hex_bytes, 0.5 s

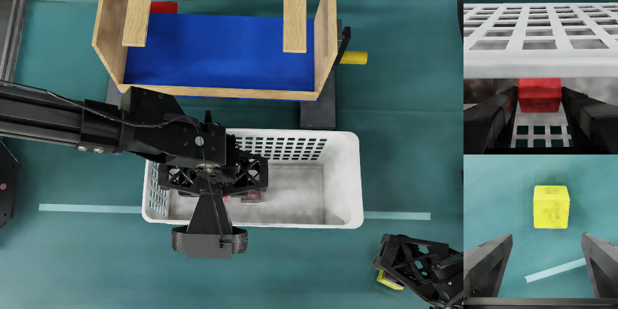R 246 612 4, 1 100 0, -90 1 44, 53. L -30 651 143, -1 100 1, -100 -1 2, 33. Camera 690, -1 96 29, 100 1 0

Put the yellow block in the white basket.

7FD84CA667FD8008123138037F67E67F97E88175CA
